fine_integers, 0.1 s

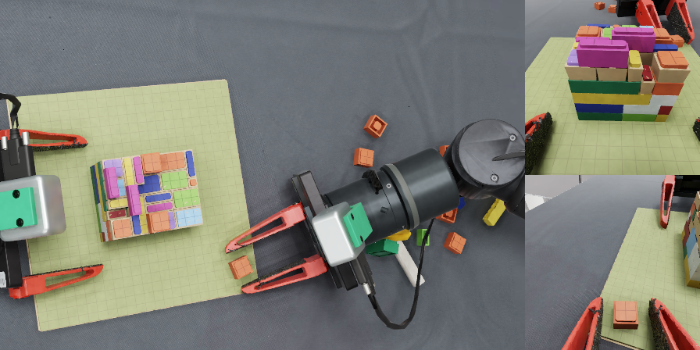R 304 -93 11, -35 87 -34, 93 37 -1, 33. L 356 57 9, 10 -93 -34, -99 -11 0, 98. Camera 303 190 704, 10 -39 -91, -5 -92 39
30431,-9309,1150,-11302,-16543,-7756,3316,35631,5740,943,15550,-13951,10912,9800

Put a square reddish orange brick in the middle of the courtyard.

30649,-9351,1394,-11279,-16660,-7814,3509,35430,5938,276,15689,-13973,10857,9800
